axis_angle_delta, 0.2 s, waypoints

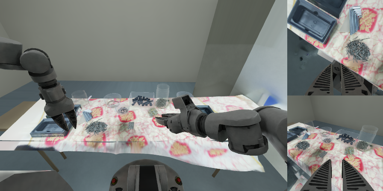R 180 -62 160, 71 40 -57, 50 -87 0, 32. L 169 383 109, 1 0 -100, 55 -83 1, 23. Base. Camera -233 26 557, 84 -1 -54, -1 -100 0

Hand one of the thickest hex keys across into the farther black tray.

right position: 0.0 0.0 0.0; gripper: 3.1
left position: 0.0 0.0 0.0; gripper: 2.4
base: 1.0 -0.1 0.2
